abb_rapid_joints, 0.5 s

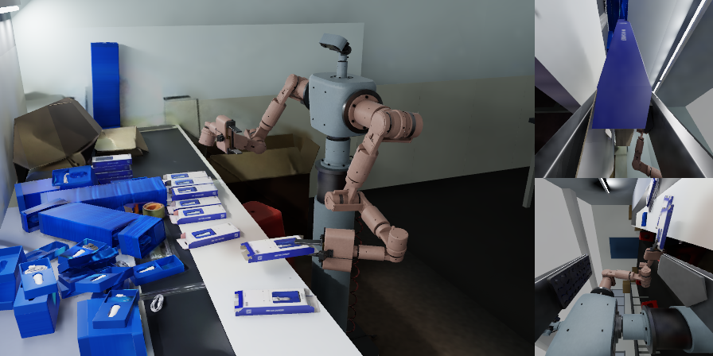R joints -66 72 86 -89 110 92 22, 400 -104 329, -10 99 1, 1 1 -100, 81. L joints -97 -112 0 -99 -79 115 13, 335 375 80, 89 -45 3, -3 2 100, 29. Camera 944 1739 874, -32 -88 -34, -94 34 0
T_ROB_R: MoveAbsJ [-65.5,72.1,86.2,-88.7,110.4,92.2,21.7], vmax, fine, tool0;
T_ROB_R: g_MoveTo 81.2;
T_ROB_L: MoveAbsJ [-97.0,-111.7,0.2,-99.2,-78.8,114.8,12.6], vmax, fine, tool0;
T_ROB_L: g_MoveTo 28.9;

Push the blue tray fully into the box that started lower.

T_ROB_R: g_MoveTo 81.7;
T_ROB_L: MoveAbsJ [-103.8,-108.2,21.1,-95.1,-81.1,116.0,2.2], vmax, fine, tool0;
T_ROB_L: g_MoveTo 25.2;
